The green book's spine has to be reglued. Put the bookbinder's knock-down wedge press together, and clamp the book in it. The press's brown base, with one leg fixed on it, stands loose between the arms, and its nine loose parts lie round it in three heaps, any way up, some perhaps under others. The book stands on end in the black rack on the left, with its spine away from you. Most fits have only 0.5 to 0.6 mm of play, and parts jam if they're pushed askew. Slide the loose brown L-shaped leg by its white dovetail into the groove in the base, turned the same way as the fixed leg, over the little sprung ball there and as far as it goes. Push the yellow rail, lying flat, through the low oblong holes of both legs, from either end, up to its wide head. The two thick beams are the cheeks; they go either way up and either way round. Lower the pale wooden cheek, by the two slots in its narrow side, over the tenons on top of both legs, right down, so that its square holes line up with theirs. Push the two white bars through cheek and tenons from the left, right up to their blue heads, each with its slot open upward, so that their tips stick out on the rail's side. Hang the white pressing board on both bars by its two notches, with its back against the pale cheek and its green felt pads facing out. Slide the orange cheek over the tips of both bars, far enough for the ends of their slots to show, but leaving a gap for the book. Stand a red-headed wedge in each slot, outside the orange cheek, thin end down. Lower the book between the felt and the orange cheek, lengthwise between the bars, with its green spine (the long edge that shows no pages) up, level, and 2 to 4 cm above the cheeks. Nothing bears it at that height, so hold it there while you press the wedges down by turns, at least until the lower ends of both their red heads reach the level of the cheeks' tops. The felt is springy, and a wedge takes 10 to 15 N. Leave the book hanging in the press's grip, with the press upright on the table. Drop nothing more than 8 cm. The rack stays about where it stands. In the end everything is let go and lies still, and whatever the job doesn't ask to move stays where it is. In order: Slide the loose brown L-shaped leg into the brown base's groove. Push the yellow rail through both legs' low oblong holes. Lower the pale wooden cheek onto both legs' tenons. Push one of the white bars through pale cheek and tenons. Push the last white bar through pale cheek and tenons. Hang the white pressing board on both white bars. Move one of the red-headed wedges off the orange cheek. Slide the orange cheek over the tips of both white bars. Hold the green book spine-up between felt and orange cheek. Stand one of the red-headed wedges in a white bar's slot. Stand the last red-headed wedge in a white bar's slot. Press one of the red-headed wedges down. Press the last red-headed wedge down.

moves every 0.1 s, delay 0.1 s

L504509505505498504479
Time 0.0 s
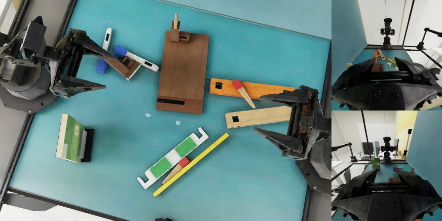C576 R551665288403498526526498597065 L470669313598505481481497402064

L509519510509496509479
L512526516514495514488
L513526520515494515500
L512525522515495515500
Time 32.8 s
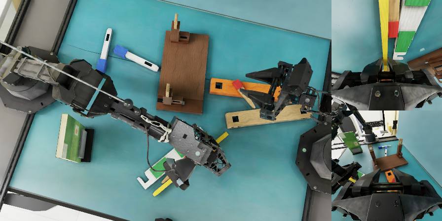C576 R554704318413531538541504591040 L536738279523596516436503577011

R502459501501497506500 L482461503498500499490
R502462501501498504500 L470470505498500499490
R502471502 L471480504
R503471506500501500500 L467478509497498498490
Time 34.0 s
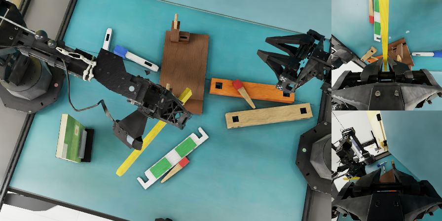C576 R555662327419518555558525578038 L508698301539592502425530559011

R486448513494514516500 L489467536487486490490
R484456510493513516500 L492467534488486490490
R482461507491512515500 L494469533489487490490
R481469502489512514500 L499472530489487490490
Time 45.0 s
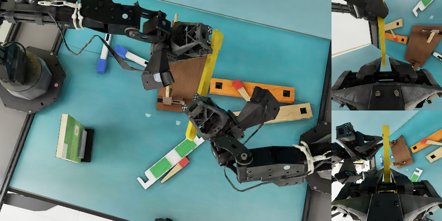C576 R521672299472561574567568469019 L525672326574567497433574509024

R512520476498496491490 L479484502
R503523474498496489490 L477492509497496502500
R497527472498496488490 L474497516494493504500
R492533468498495486490 L469496521492491504500
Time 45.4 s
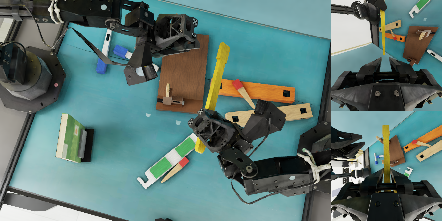C576 R525678293476565572573561470019 L518665326574567497434574508024

R492521474499495491490 L479499518494493503500
R491521475499496491490 L479502517493492503500
R489524473499496490490 L476505516492491503500
R488530468498495488490 L472505519490490504500
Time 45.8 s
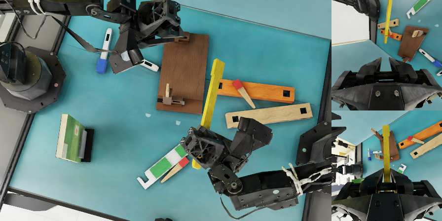C576 R523687285482568571582551472019 L509663331573568498432573496024

R491521475499496491490 L481506516493493503500
R491521475499496492490 L481508514493492503500
R490525473499496490490 L478509513492491503500
R489530468499495488490 L473509514491490504500
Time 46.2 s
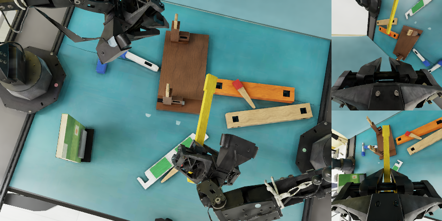C576 R520696276488571569589539476019 L499663336573569499432571481024

R493521475499497492490 L482508513493493503500
R493521475499497492490 L482510510492493503500
R492525474499497491490 L480511510491492503500
R491531469499496489490 L475511512490490503500
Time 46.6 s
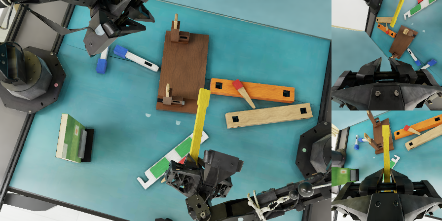C576 R518705269494573568594528479019 L492663340572569499434568469024

R494522475499497492490 L483511509493493503500
R493522477500497492490 L483512507492493503500
R490526477500496491490 L481513506490492503500
R489532473499496489490 L477514508489490503500
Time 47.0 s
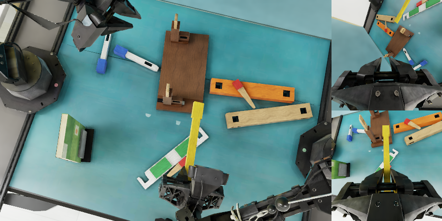C576 R516713262499573568597519481019 L485664342572569499437565459024

R492522478499497492490 L484512507492492503500
R485520486499497493490 L483513505491492503500
R478522490499497493490 L481515503490492503500
R475523492499498493490 L479516505489491503500
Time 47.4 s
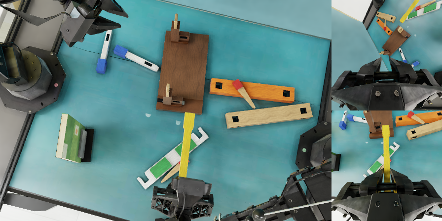C576 R512722256505573568599507486019 L478666343572569499441561447024

R484514496500500496490 L488513503492494503500
R488505504 L488513502492493503500
R490500510 L487515501491493503500
R490499511 L486515502490493502500
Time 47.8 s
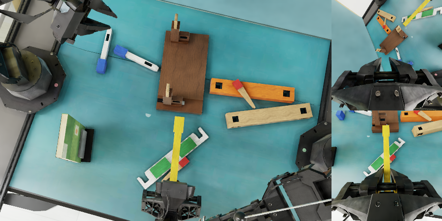C576 R506729255508572569599500488019 L470668343572569499447555435024

R490500511 L488514503491493502500
R492498507499500500490 L493511502493495502500
R495498505 L497511501496498503500
R498498506 L501509502497499503500
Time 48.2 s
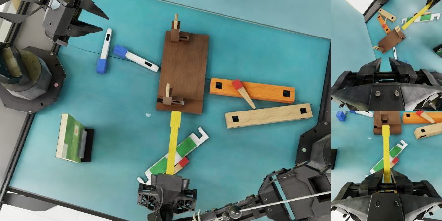C576 R504729259509572568599499488019 L466670343573568499452551428024

R498498507 L502508502497499503500
R500497508 L502508503497499503500
R501496509 L502508503497499503500
R501495506 L502507502498500503500
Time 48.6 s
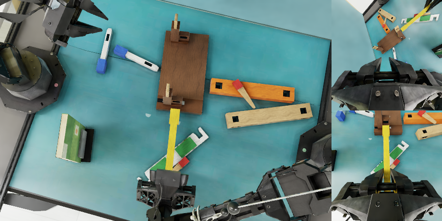C576 R503730261509573568599499488019 L466671343573569499452549427024

R500493503 L501505501
R499492500 L501502500
R499492499
R499492499
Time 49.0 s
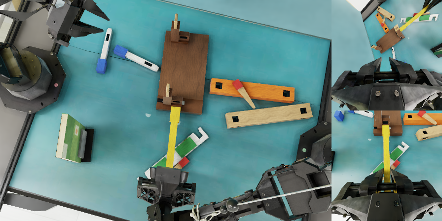C576 R504731263509572568599498488019 L466672344571570498451547426024

R500493499
R500496500
hold
hold
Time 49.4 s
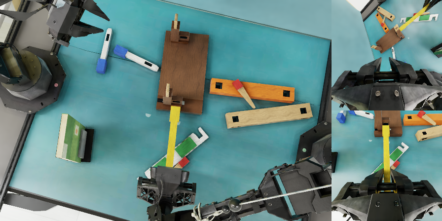C576 R503729263509573568599499488019 L466672344571570498451547426024

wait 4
R500500502
R500500505
R500498507
R501499510
R500499508
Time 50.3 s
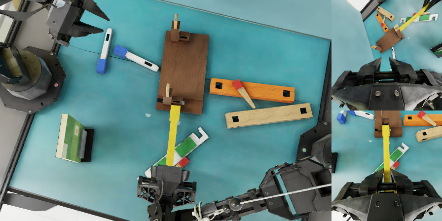C576 R504729264508573568599500488019 L466672344571570498451547426024

R500499505
R500500502
hold
hold
